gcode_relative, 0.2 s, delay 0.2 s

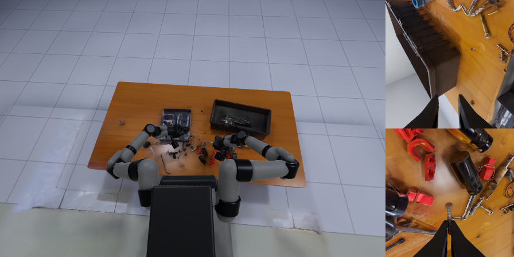R 350 -148 85, 10 40 -91, 29 87 41, 3. L 443 36 132, 20 -85 -48, 8 51 -86, 18. Camera -160 -28 1261, 48 2 -87, -1 -100 -2

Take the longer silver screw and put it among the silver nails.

T1 G91 G1 X8.1 Y8.7 Z2.4 A1.7 B-0.8 C0.3 S0.0
T2 G91 G1 X0.4 Y0.3 Z0.3 A0.1 B-0.1 C-0.1 S18.1
